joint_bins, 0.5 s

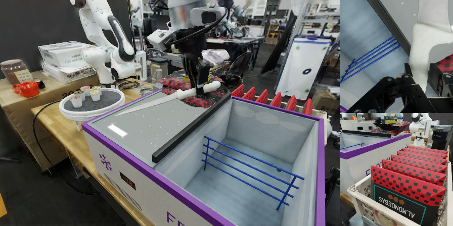R joints 52 24 -29 -83 4 97 134, 572 276 368, -7 -18 -98, 93 -37 0, 32. Camera 258 629 553, 68 -53 -50, -62 -78 -1

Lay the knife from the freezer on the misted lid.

112 141 142 124 150 163 132 0
